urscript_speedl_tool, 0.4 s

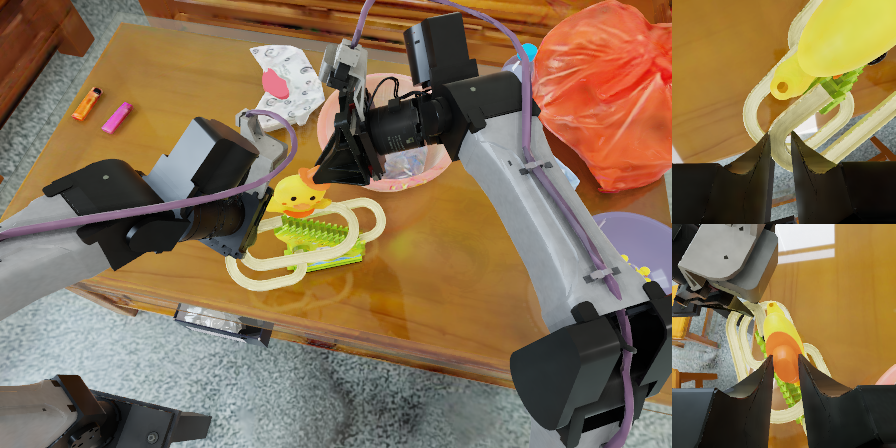R -22 471 304, -93 37 0, 10 25 96, 21. L -131 548 243, 26 86 45, 86 0 -51, 17. Camera 705, 0 90 43, 100 0 0

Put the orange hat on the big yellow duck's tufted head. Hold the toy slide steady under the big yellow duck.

speedl(in_tool([0.018, 0.001, -0.004, 0.03, 0.05, -0.05]), a=5) # right
rq_move(205) # right
speedl(in_tool([0.000, 0.000, 0.000, 0.00, 0.00, 0.00]), a=5) # left
rq_move(225) # left
